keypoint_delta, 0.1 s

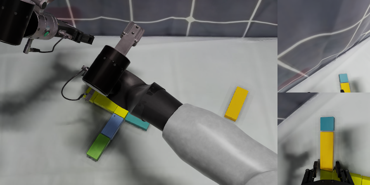R -102 824 436, -16 91 38, 82 34 -46, 42. L -151 719 521, 29 82 50, 86 0 -50, 70. Camera 852, 0 90 45, 100 0 0

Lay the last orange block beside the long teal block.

R509471499497499507514503498 L500500500504500498496500502
